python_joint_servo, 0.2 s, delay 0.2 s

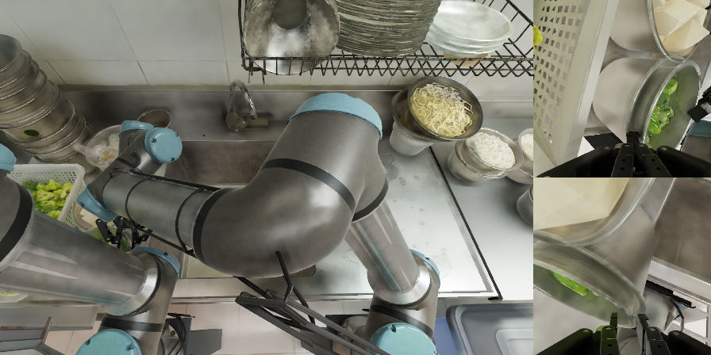R joints -28 -129 -78 -94 143 -151, 219 327 133, -85 10 -51, 11 -93 -36, 26. L joints -7 -94 -119 -102 89 -111, 171 482 120, -7 -71 -70, 28 -69 67, 1. Camera 62 -10 746, 52 -2 -85, -2 -100 1
right.servo_j([-0.488, -2.248, -1.365, -1.635, 2.500, -2.638])
right.gripper.move(0.026)
left.servo_j([-0.128, -1.645, -2.072, -1.781, 1.545, -1.939])
left.gripper.move(0.001)

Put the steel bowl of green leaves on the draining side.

right.servo_j([-0.488, -2.248, -1.365, -1.636, 2.500, -2.637])
right.gripper.move(0.000)
left.gripper.move(0.000)
